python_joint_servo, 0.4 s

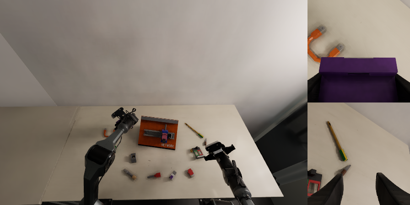R joints -5 56 -21 -13 1 -24, 288 -341 185, 85 -12 -51, 19 -84 51, 42. L joints -22 119 -93 36 59 -86, 473 226 134, 42 40 -82, 74 -68 4, 72. Camera -52 34 926, 67 -2 -74, -1 -100 2
right.servo_j([-0.085, 0.981, -0.368, -0.228, 0.019, -0.414])
right.gripper.move(0.042)
left.servo_j([-0.389, 2.085, -1.624, 0.620, 1.037, -1.502])
left.gripper.move(0.072)

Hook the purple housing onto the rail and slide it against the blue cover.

right.servo_j([-0.027, 0.941, -0.282, -0.211, -0.458, -1.081])
right.gripper.move(0.038)
left.servo_j([-0.486, 1.887, -1.511, 0.025, 1.019, -1.197])
left.gripper.move(0.031)
